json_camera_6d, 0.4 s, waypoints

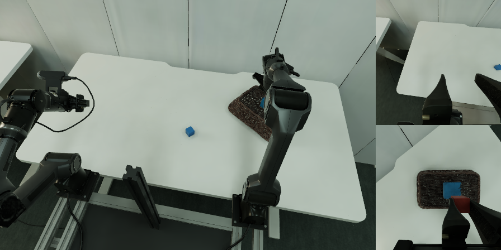R 335 -124 995, 26 35 90, 67 60 -43, 29. L -385 -75 824, 3 -7 100, 100 4 -3, 69. Camera 915, -1 -57 -82
{"right": {"position": [0.335, -0.124, 0.995], "rotation": [0.693, -0.717, 0.077, 0.671, 0.602, -0.432], "gripper": 0.029}, "left": {"position": [-0.385, -0.075, 0.824], "rotation": [0.039, -0.997, -0.070, 0.999, 0.041, -0.030], "gripper": 0.069}}

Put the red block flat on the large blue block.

{"right": {"position": [0.333, -0.125, 0.995], "rotation": [0.691, -0.719, 0.078, 0.676, 0.603, -0.423], "gripper": 0.000}, "left": {"position": [-0.386, -0.075, 0.824], "rotation": [0.040, -0.997, -0.070, 0.999, 0.042, -0.028], "gripper": 0.070}}
